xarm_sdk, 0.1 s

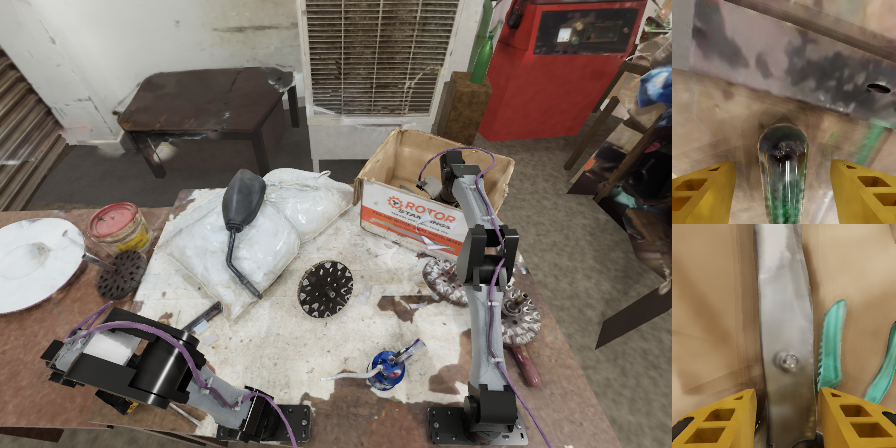R 580 -241 45, 32 -1 -95, 55 -81 19, 34. L 64 518 17, -1 -1 -100, 89 -45 0, 55. Camera -106 60 840, 62 2 -78, 2 -100 -1
right.set_servo_cartesian([579.9, -240.7, 45.2, 168.6, -14.9, 37.1])
right.set_gripper_position(315)
left.set_servo_cartesian([64.0, 518.3, 17.1, 180.0, 0.9, 63.3])
left.set_gripper_position(504)

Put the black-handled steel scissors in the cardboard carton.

right.set_servo_cartesian([582.6, -237.3, 37.7, 168.5, -15.0, 37.1])
right.set_gripper_position(0)
left.set_servo_cartesian([64.0, 518.3, 17.2, 180.0, 0.9, 63.2])
left.set_gripper_position(505)
